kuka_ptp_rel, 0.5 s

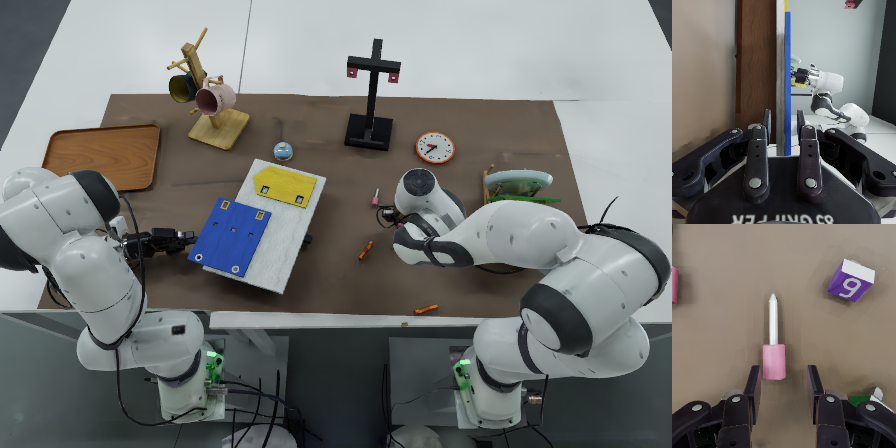R joints -5 -9 37 -152 -9 153 51, 390 -190 30, 19 -4 -98, -16 -99 1, 36. L joints 2 17 37 -148 -60 72 81, 309 414 83, 19 -98 0, 0 0 100, 30. Camera -168 -4 1145, 44 1 -90, 2 -100 0

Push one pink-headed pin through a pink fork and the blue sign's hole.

R: PTP_REL {A1 -0.07, A2 1.02, A3 -0.23, A4 0.00, A5 -1.83, A6 0.69, A7 1.39}
R: GRIP(35.6)
L: GRIP(30.0)
